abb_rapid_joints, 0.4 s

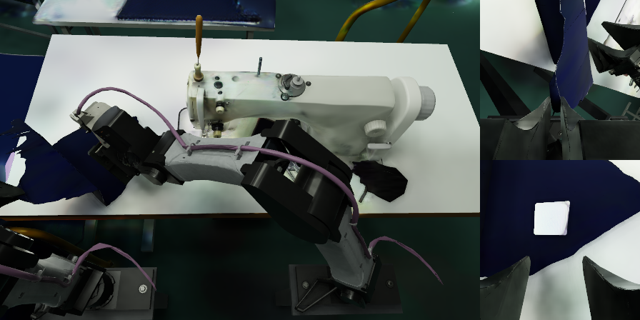R joints 62 124 84 -2 4 3, 273 227 49, 42 62 -66, 83 -56 1, 55. L joints 68 83 63 -79 41 34, 156 379 157, 56 -35 -75, 40 -68 62, 10. Camera -41 9 712, 43 -6 -90, -2 -100 5
T_ROB_R: MoveAbsJ [61.6,123.8,83.6,-1.7,4.2,3.3], vmax, fine, tool0;
T_ROB_R: g_MoveTo 55.5;
T_ROB_L: MoveAbsJ [68.0,83.3,63.4,-78.8,40.7,34.2], vmax, fine, tool0;
T_ROB_L: g_MoveTo 9.8;

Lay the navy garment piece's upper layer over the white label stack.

T_ROB_R: MoveAbsJ [63.7,108.5,68.1,-0.4,7.9,6.6], vmax, fine, tool0;
T_ROB_R: g_MoveTo 56.3;
T_ROB_L: g_MoveTo 0.0;
